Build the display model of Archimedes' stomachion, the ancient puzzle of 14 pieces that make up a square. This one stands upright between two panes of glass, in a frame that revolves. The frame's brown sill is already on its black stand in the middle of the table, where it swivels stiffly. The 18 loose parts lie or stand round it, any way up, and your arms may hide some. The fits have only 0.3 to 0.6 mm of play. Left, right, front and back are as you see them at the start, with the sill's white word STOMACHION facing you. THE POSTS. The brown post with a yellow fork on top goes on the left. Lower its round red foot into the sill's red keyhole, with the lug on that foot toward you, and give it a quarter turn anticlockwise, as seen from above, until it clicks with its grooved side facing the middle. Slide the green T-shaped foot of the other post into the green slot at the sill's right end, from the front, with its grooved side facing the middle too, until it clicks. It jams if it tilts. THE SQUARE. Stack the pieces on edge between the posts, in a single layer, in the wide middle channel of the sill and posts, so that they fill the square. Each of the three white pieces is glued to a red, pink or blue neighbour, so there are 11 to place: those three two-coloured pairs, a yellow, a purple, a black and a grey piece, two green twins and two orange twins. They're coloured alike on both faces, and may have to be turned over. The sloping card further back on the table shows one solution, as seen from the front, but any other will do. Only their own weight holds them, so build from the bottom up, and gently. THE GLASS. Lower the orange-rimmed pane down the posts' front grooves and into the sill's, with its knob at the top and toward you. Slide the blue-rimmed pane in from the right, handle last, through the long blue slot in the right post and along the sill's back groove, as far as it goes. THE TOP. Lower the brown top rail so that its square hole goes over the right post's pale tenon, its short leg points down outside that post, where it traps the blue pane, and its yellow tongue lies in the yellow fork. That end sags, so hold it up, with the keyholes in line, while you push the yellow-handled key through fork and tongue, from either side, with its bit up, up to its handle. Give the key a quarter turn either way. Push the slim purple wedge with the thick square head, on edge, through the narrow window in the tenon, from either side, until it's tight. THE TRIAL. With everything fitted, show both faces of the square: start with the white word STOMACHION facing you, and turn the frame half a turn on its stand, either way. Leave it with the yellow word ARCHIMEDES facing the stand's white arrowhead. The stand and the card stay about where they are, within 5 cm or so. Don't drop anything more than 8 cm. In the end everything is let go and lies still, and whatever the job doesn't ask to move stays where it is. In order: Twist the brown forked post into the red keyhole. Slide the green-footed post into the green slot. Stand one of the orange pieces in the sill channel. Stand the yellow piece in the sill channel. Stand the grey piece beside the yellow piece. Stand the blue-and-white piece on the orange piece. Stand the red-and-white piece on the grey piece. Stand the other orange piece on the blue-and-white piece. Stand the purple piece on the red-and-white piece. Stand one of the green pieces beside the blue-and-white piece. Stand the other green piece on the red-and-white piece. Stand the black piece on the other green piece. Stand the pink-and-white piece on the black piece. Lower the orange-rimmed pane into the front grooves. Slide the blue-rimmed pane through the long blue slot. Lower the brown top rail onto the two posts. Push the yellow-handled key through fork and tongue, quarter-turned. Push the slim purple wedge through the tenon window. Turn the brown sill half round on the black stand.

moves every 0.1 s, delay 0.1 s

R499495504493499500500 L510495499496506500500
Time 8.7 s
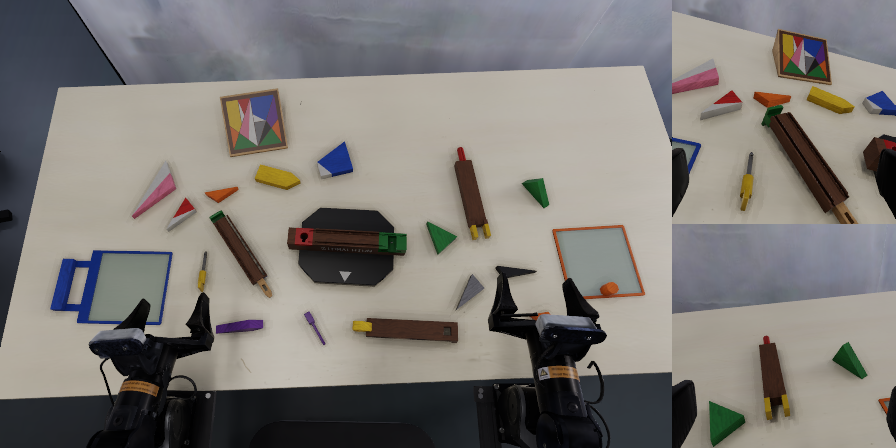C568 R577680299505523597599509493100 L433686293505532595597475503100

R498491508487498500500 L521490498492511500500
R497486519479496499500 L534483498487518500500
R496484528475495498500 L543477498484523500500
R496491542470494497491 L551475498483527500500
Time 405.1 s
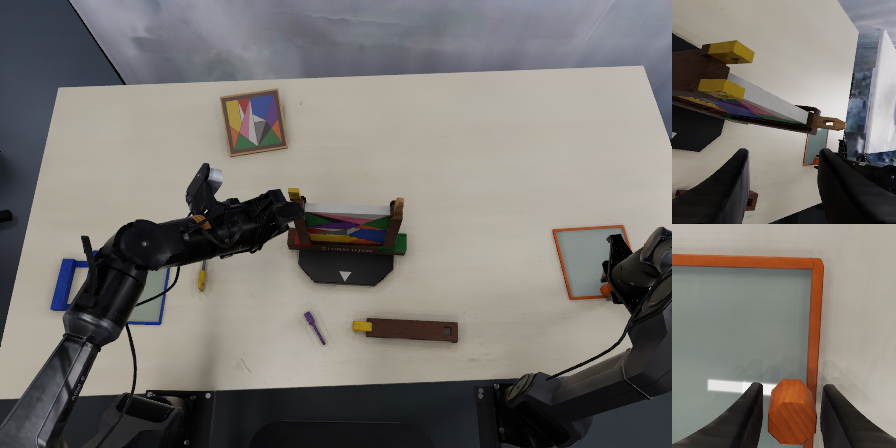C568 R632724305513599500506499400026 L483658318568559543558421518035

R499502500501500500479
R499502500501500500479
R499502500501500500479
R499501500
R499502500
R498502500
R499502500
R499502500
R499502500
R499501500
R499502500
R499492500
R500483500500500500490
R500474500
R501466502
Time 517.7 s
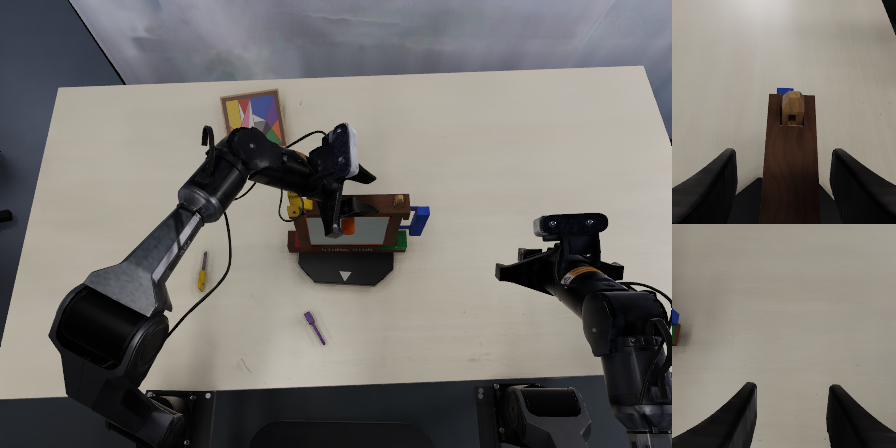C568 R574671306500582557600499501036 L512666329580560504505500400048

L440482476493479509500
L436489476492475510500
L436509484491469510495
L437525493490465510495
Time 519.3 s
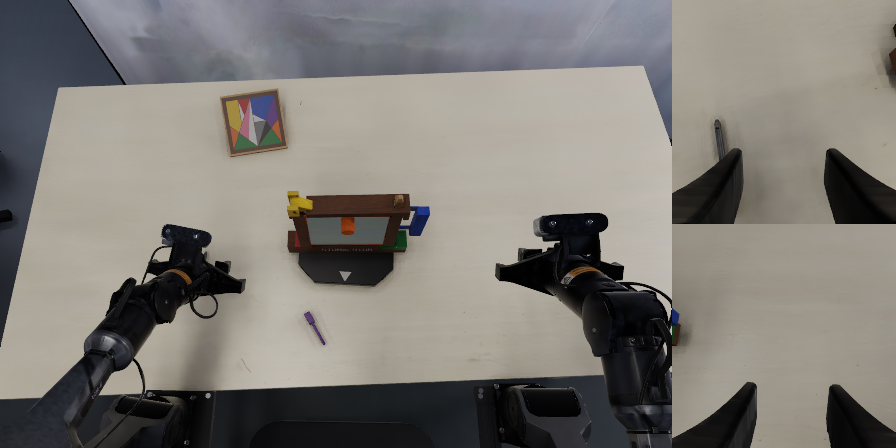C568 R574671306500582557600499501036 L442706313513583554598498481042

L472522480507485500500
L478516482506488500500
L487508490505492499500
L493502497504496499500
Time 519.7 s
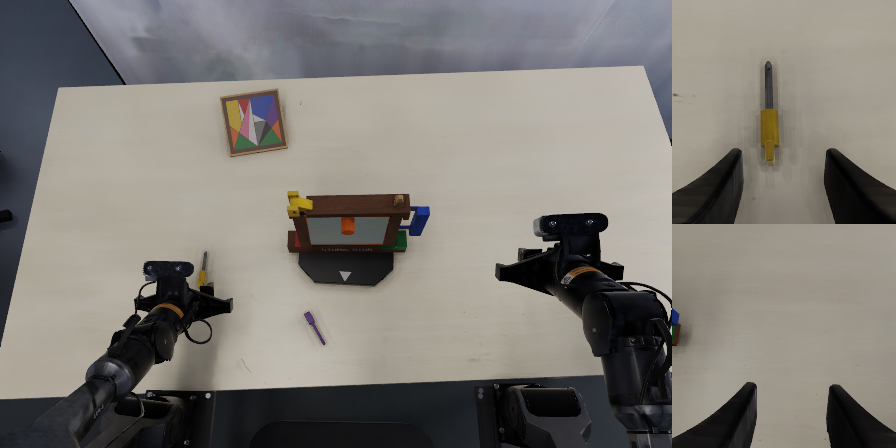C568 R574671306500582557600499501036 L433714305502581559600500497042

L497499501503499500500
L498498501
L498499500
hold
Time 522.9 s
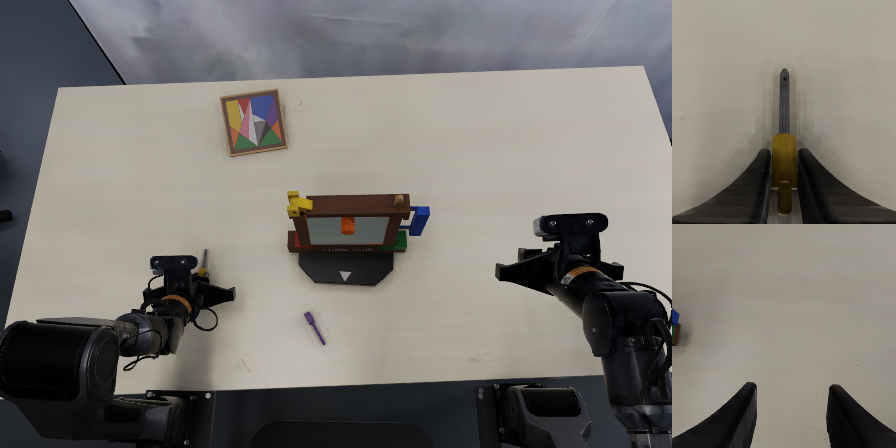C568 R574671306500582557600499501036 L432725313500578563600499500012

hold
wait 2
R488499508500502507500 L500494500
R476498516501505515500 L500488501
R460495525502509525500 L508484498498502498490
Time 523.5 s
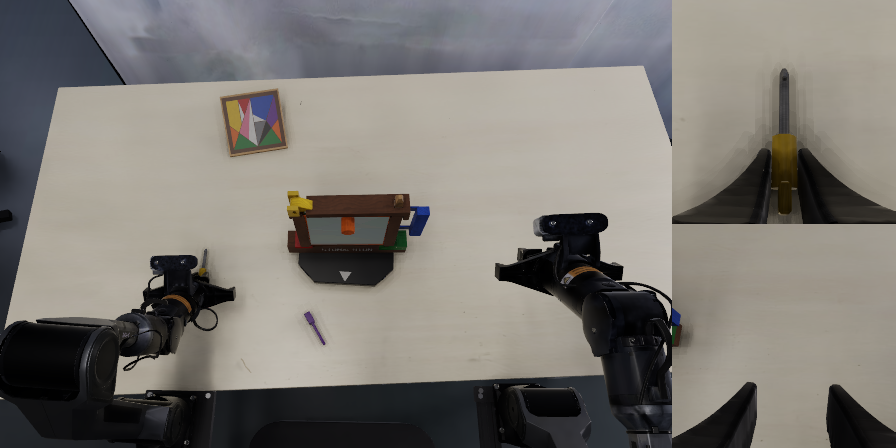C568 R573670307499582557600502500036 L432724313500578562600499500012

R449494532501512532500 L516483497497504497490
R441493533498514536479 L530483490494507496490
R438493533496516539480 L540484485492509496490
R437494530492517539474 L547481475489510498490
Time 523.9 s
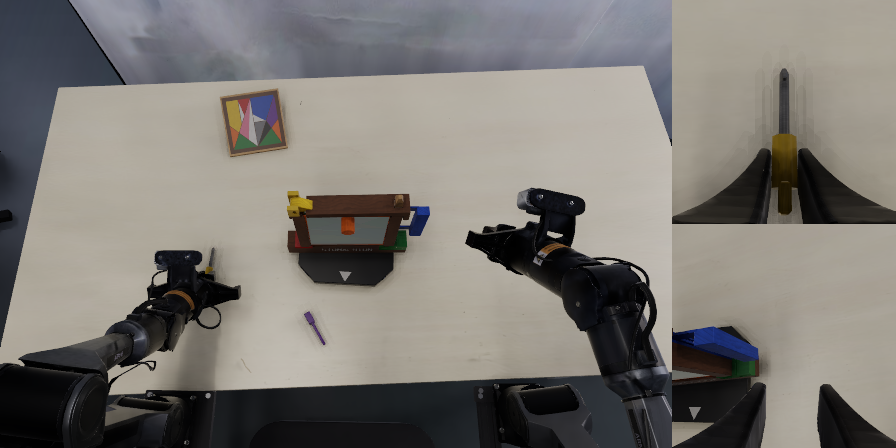C568 R557670315479579557593534487022 L438719312506581559600496495012

R437495527490518538483 L551478468488511500490
R442496523489517533495 L550466472491508506490
R448497519489516530500 L545455479496504510490
R459497515490513524500 L539444494504497511490
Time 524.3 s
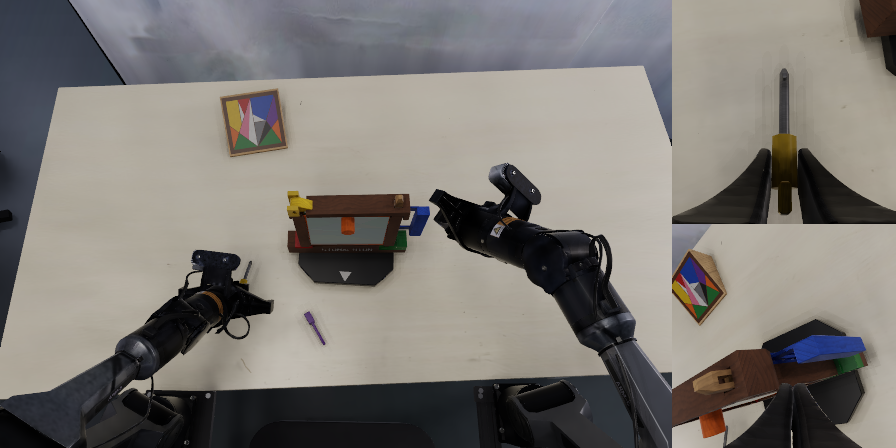C568 R538670323459574553569563465000 L456712304513587547598495482012

R466498512491511520500 L536439504510493509490
R479498508495506512500 L534437509514490504490
R488498505498503506500 L533436511517489501490
R494498503 L528443509516489499490
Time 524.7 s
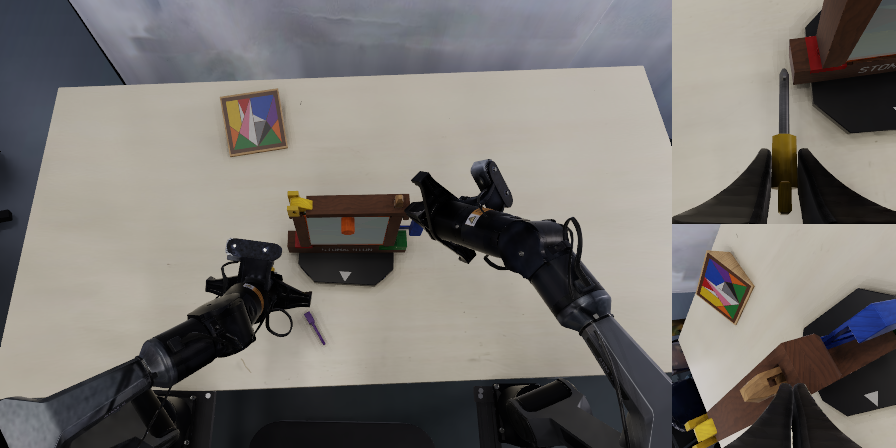C568 R528670325451571551552571452000 L471693305504583556599504487012

R496498502 L524448506515489498490
R497498503 L517457504513490497490
R498498502 L512464502511491496490
R498499502 L504477502507494498490
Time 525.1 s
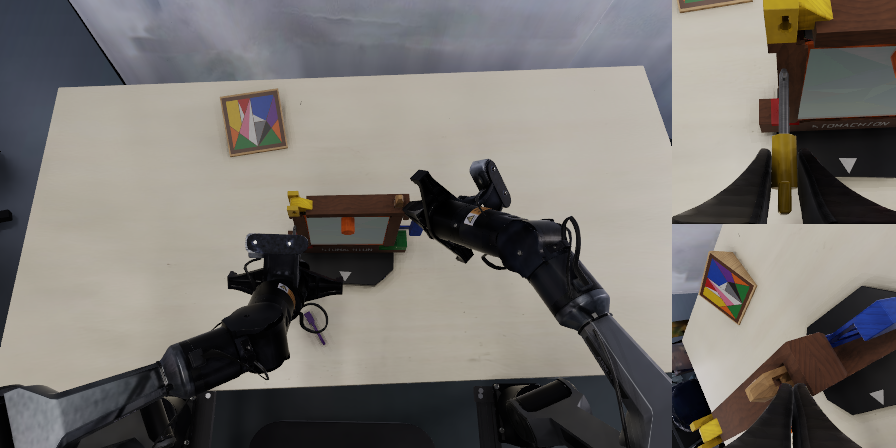C568 R528670326450570551551571451000 L482677307502573568600501496012

L499487502504496500490
L496494502502498501490
L495496502
L496496501
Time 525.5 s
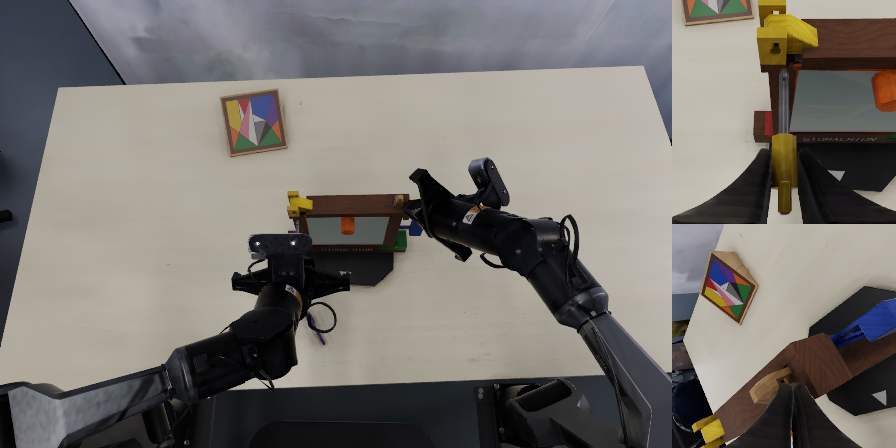C568 R527669326450570551550571451000 L483674307501571570600500499012

L496496501
L496496501
L498496501
L499497501
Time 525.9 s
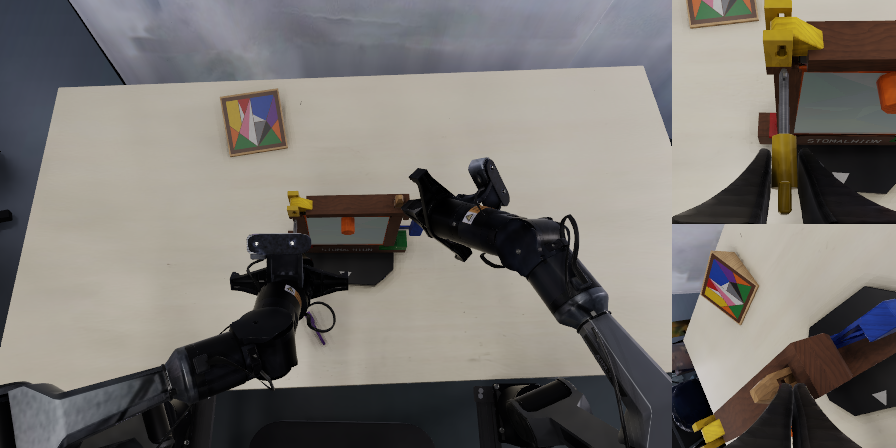C568 R527669326450570551550571451000 L482673308499570571600501500012

L500498500
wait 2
R500502500 L500499501
R500505500 L500500502
R500506500 L500500502
R500508499 L500499502
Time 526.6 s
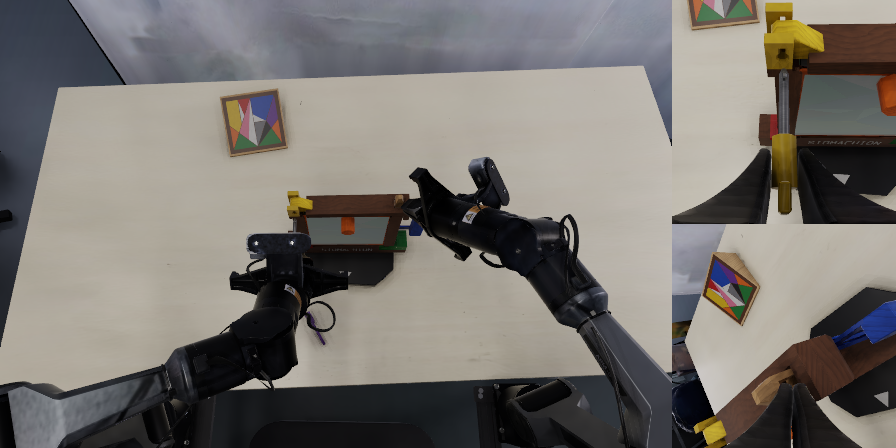C568 R527669326450570552550572451000 L482673308499570571600501500013

R500510498 L500499503
R500511497 L500499503501501500490
R500511497 L500498504
R501510498 L501498504
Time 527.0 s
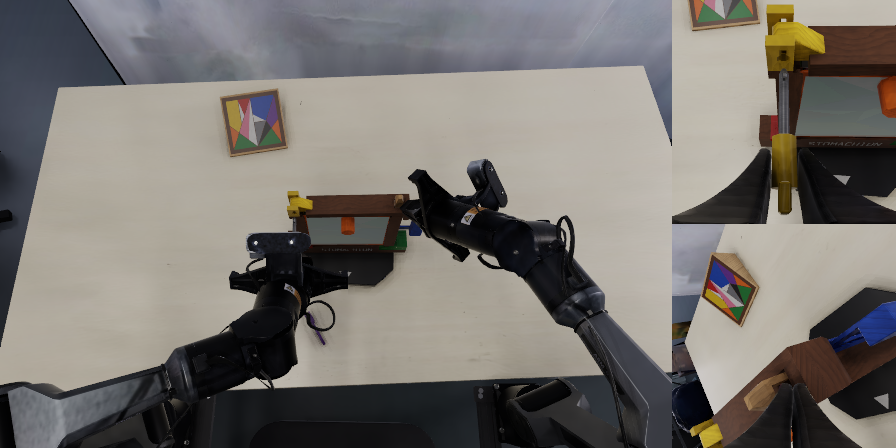C568 R527671326450569552550572451000 L482673308499570571600501500013

R501508498 L500499503
R501506498 L501499502
R501506497 L501500502
R501506497 L501500502
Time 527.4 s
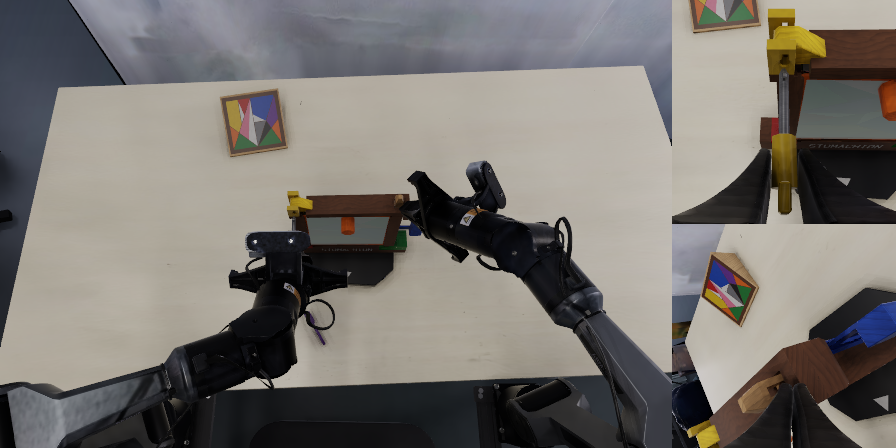C568 R527672327450569552549572452000 L482673308499570572600501501013

R501506497 L501500502
R501506497
R501505497
R501505497
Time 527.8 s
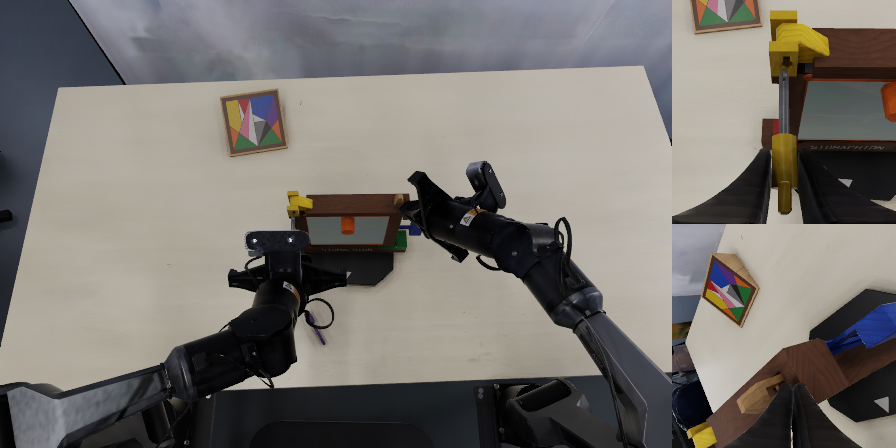C568 R527672327450569552550573452000 L482673309498570572600502501013

R501505497
R500504497
R500504497
R500504497
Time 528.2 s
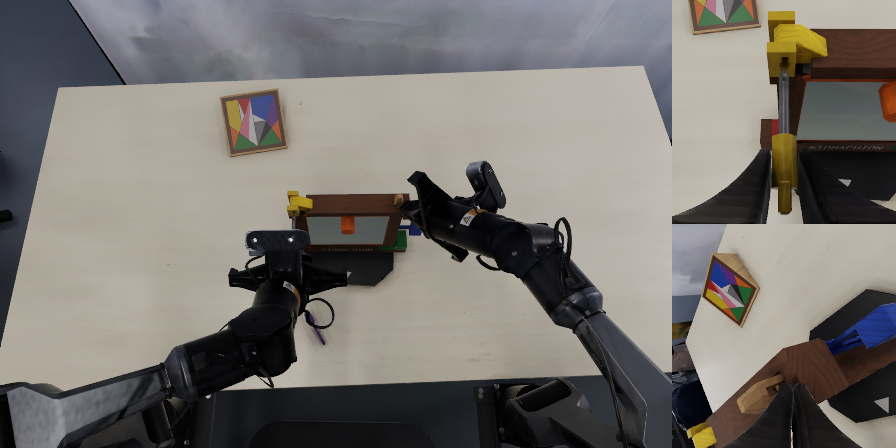C568 R527672327450569553550573453000 L482673309499570572600501500013

R501504497
R501504497 L499500502
R501504497 L499500504
R500504497 L500500505499500501490
R500504497 L501500505
R500504497 L502501505
R501504497 L502502505
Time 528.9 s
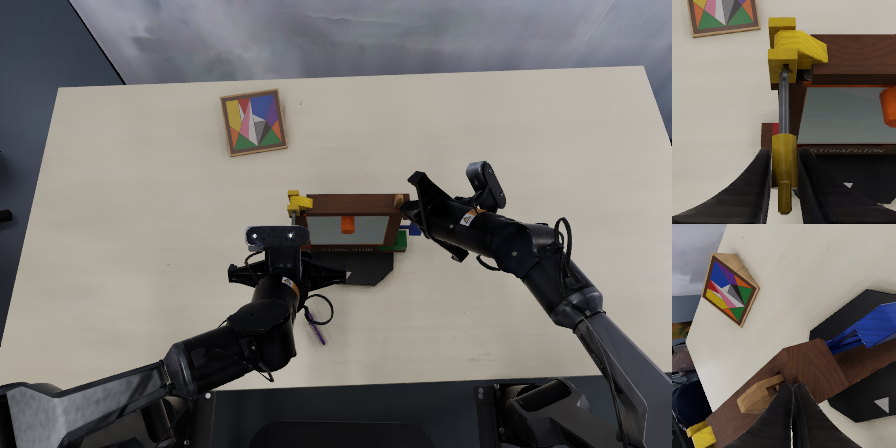C568 R527672327450569553550573453000 L482672310499570572600502499013

R501504497 L502502506
R500504497 L501502506
R500504497 L501501506
R500504497 L501501506
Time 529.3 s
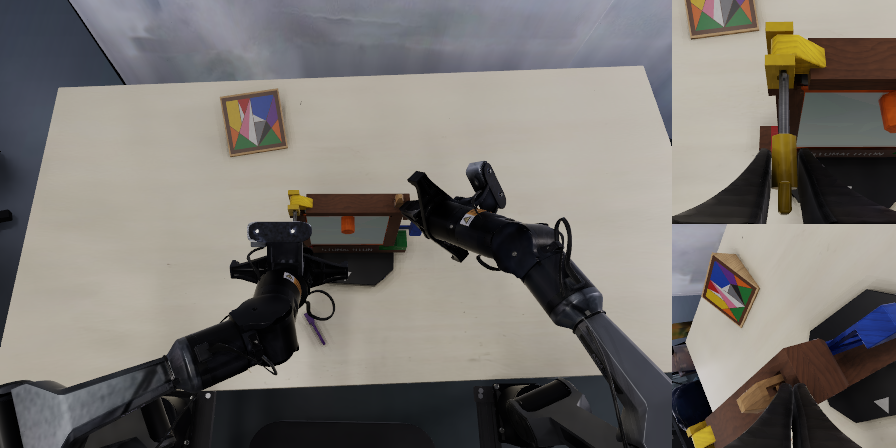C568 R527672327450569553550573453000 L482672312499570571600502499013

R500504498 L501501506
R500504498 L501501506
R500504497 L501501504
R501504497 L501501503
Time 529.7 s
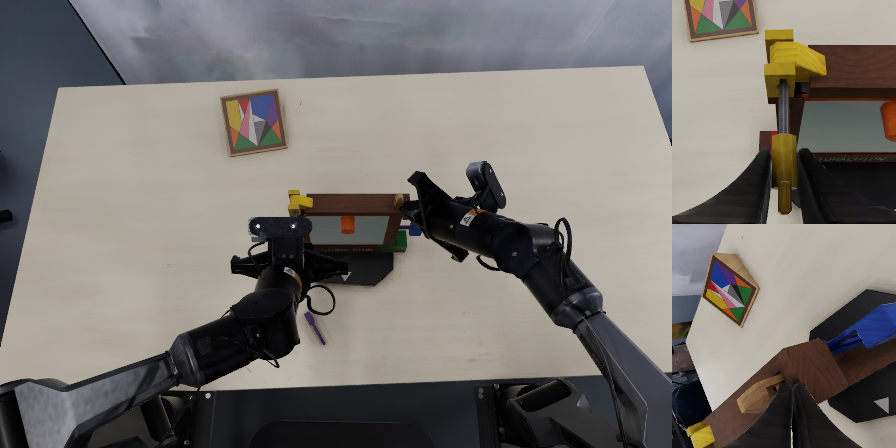C568 R527672327450569553550573453000 L482672313499570572600502499013

R500503498 L500501502
R500503497 L500501502
R500504497 L500501502
R500503497 L500501502
R500504497 L500501502
R500503498
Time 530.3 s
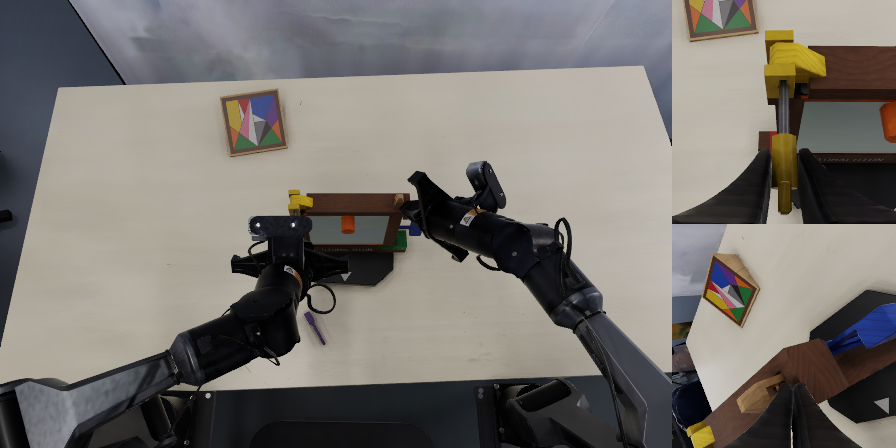C568 R527672327450569553550573453000 L482672314499570571600502500013

R500503498
R500503498
R500503499
R500503499 L500500502
R500503498 L500500505
R500503498 L500500507
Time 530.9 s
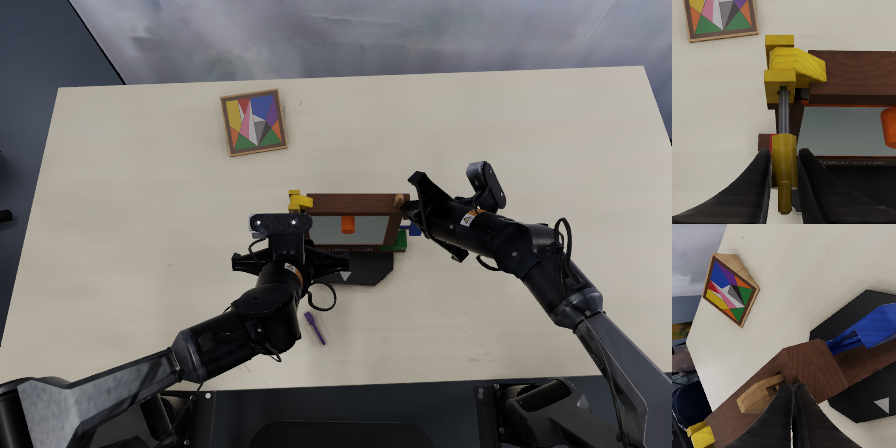C568 R527672327450569553550573453000 L483672315499570571600502500013

R500503498 L500500506
R500503498 L500500506
R500503498 L500500507
R500503499 L500500507
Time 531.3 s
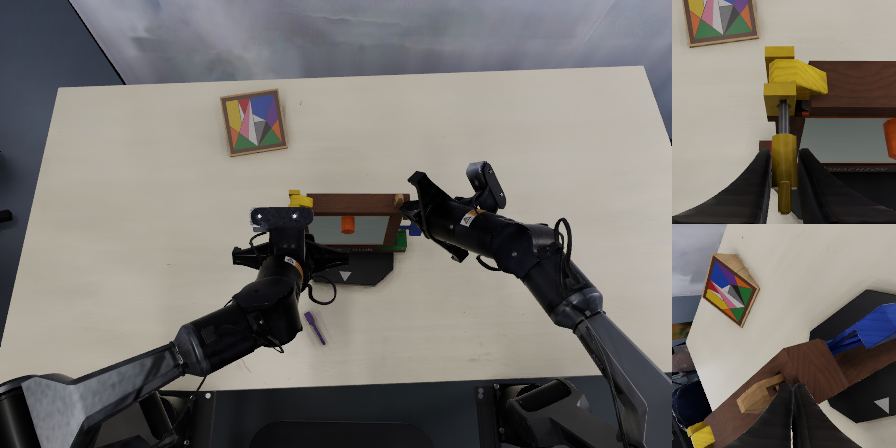C568 R527672327450569553549573453000 L483672317499570571600502500013

R500503499 L500500508
R500503498 L500500508
R500503498 L500500507
R501503499 L500500507
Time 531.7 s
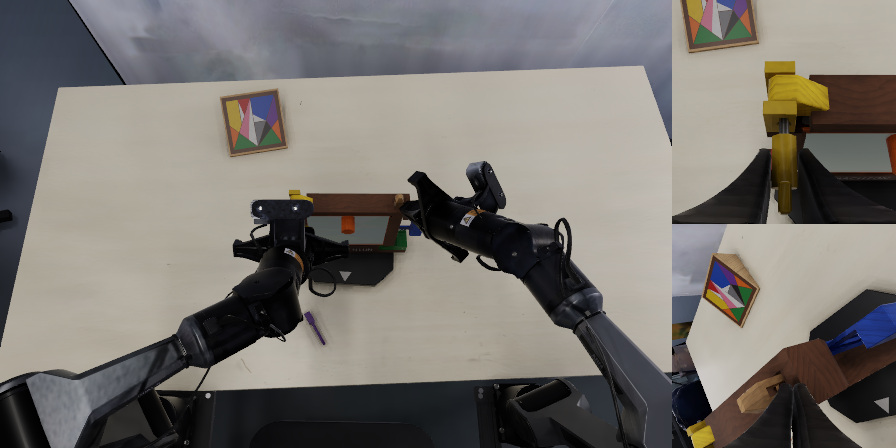C568 R527672327450569553549573452000 L483673320498570572600503499013

R500503499 L500500507
R500503498 L500500506
R500503499 L500500504
R500503499 L500500502
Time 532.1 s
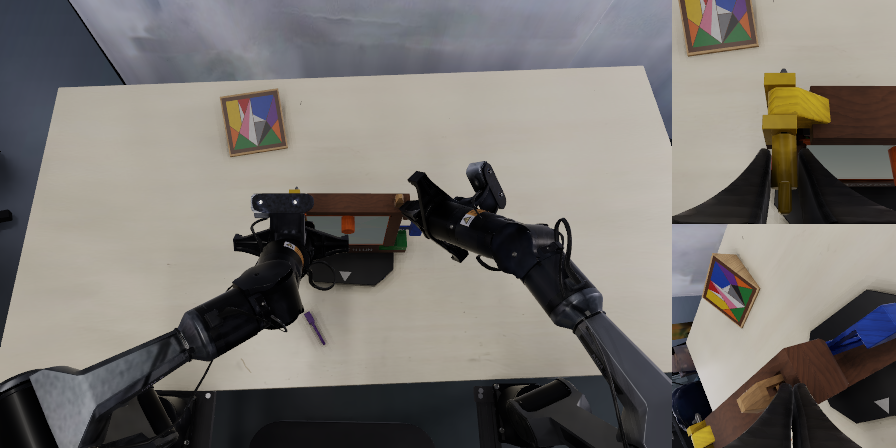C568 R527672327450568553549573453000 L483673322499570571600503499013

R500502499 L500500502
R500502499 L500500502
R500502499 L500500502
R500502499
R500502499
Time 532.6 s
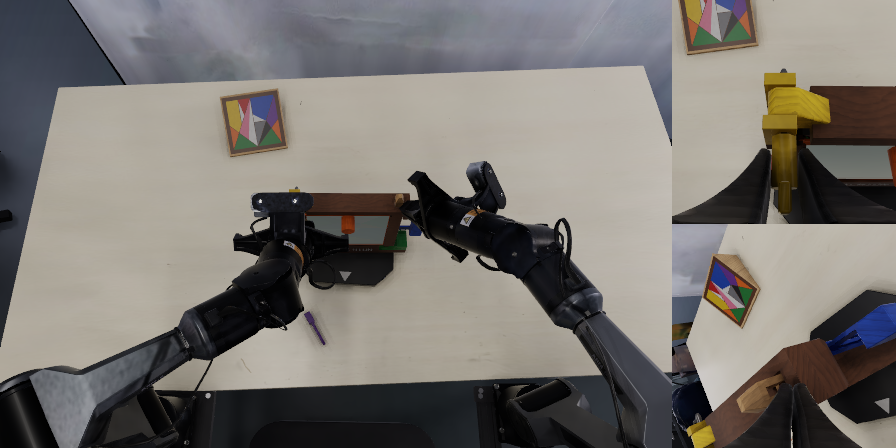C568 R527672327450568553549573452000 L483672322499570571600502500013

R500502499 L500500500
R500502499
R500502499
R500502499
R500502499 L500500500500501496490
R500502499 L501500500501502492490
R500502499 L501501499501502486490
R500502499 L501500499501501481490
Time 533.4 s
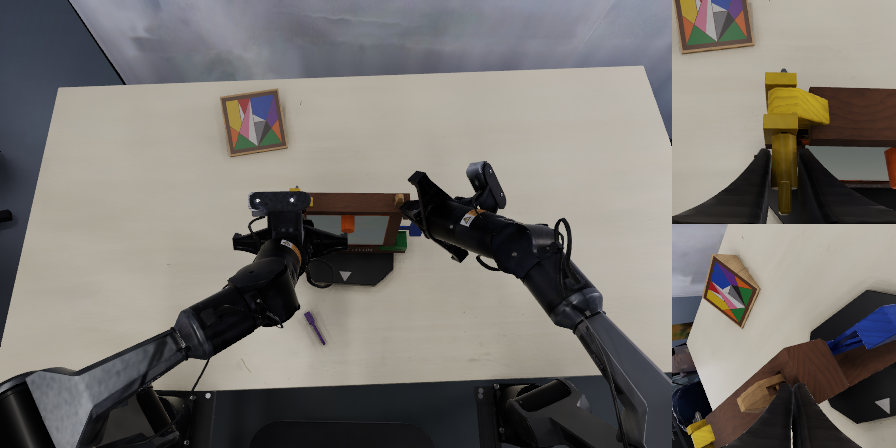C568 R527672327450568553549573452000 L483673322502570571600498499013

R500502499 L502500498500500478490
R500502499 L502500498500500476490
R500502499 L502500498500500475490
R500502499 L502500498499500475490
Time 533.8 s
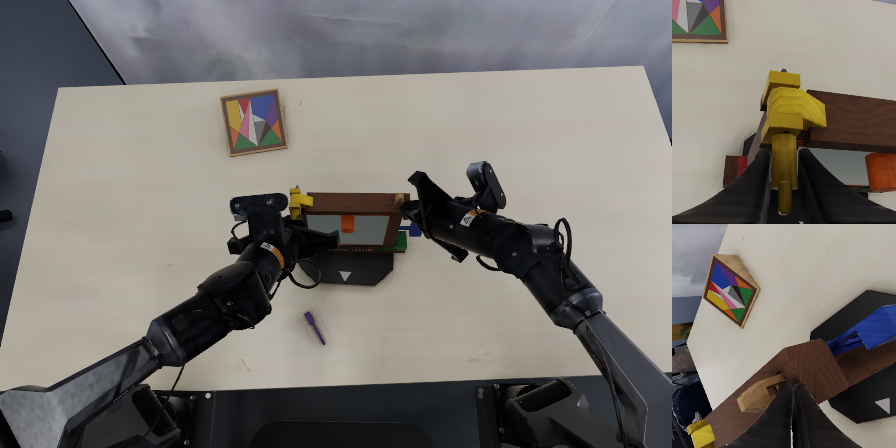C568 R527672327450568553549573452000 L483673322518567572597476498013

R500502499 L502500498499500475490
R500502499 L502500498498500476490
R500502499 L502500498498500476490
R500502499 L502499498499500476490
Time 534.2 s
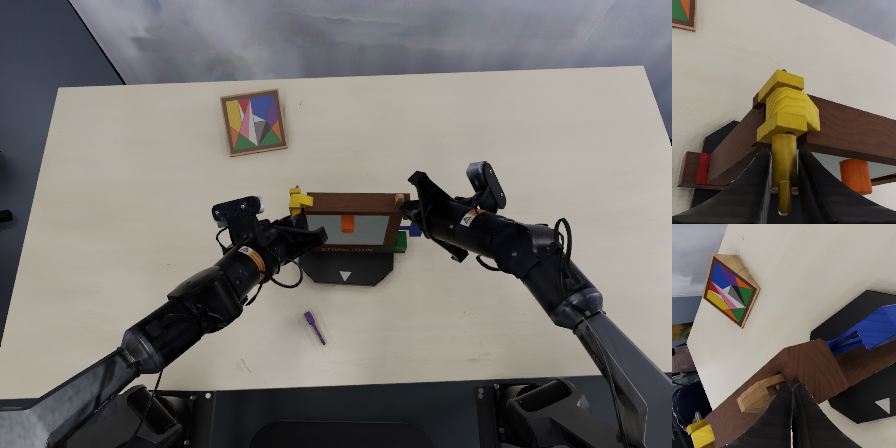C568 R527672327450568553549573452000 L483672322534560572587451499012

R500502499 L501499498500499476490
R500502499 L501499498500498475490
R500502499 L501499498500498475490
R500502498 L501499498501497475490
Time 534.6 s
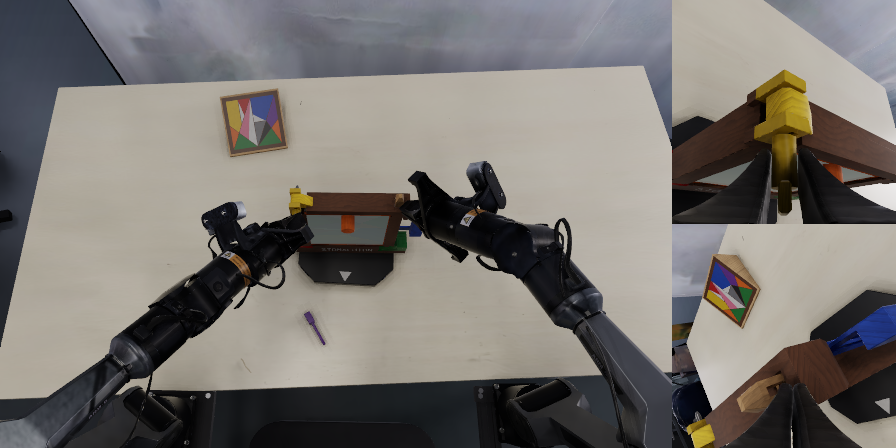C568 R527672327450568553549573452000 L483672322548549573573431498012

R500502499 L501499498501496475490
R500502499 L500499499501496476490
R500502499 L500499499501496477490
R500502499 L500498499501497477490
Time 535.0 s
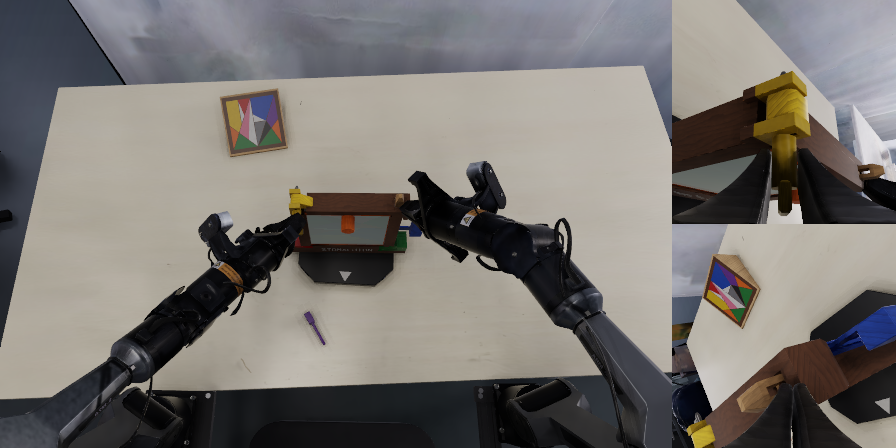C568 R527672327450568553549573452000 L483672322556534576552415500012

R500502499 L500499499500497476490
R500502499 L500498499500497476490
R500502499 L500498499500497476490
R500502499 L499498499500497477490
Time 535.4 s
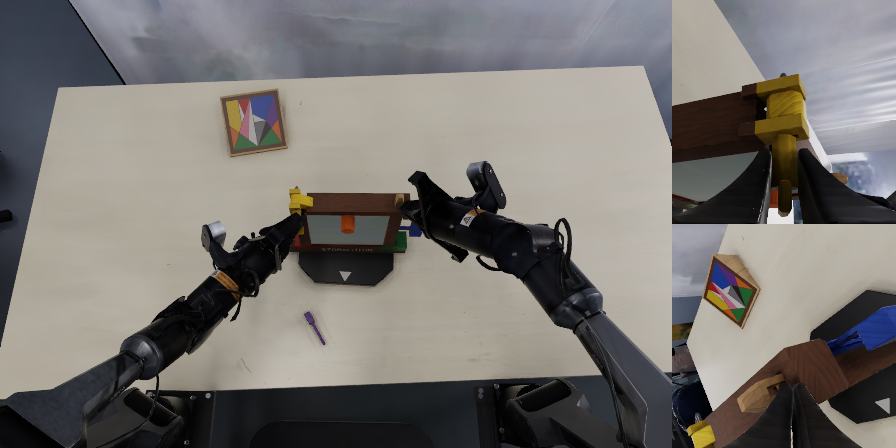C568 R527672327450568553549573452000 L483672322560518578530405499012

R500502499 L499498499499497480490
R500502499 L500498499498497484490
R500502498 L499498500498497490490
R500502498 L499498500499497494490
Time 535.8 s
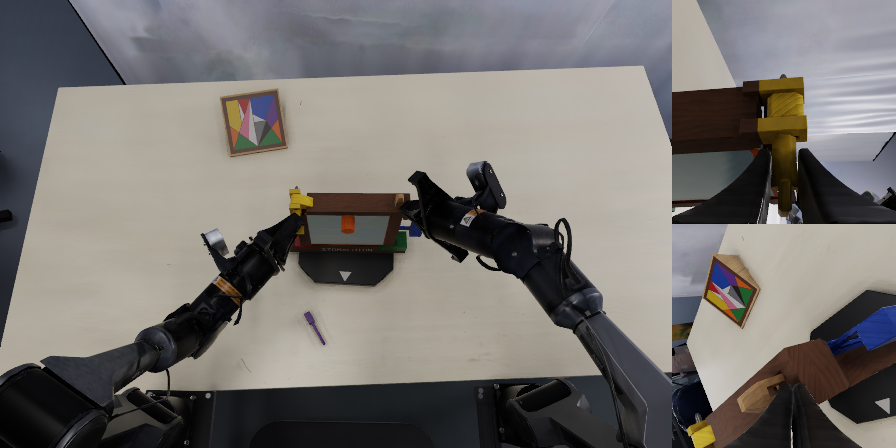C568 R527672327450568553549573452000 L483672322561507579511401500012

R500502499 L499499500499498496490
R500502499 L499499500499498497490
R500502499 L499499500499499497490
R500502499
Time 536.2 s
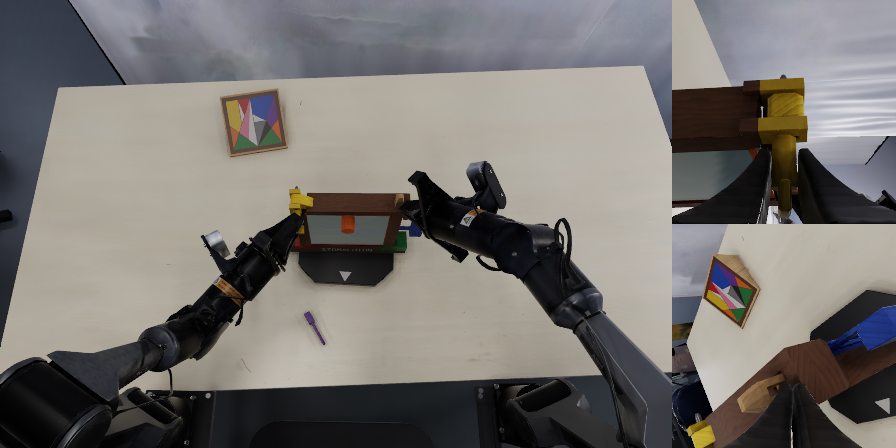C568 R527672327450568553549573452000 L483672322560505580509400500012

R500502498
R500502498
R500502499
R500502499 L500499500499499498514
R500502499 L500499500499499498514
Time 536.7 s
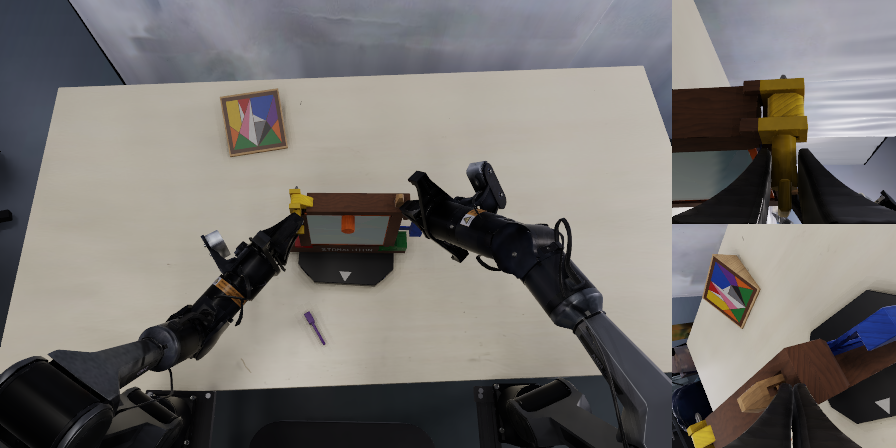C568 R527672327450568553549573452000 L483672322560505580508400500013

R500502498 L500499499499499499511
R500502498 L500498499
R500502499 L500498498
R500502499 L501499498
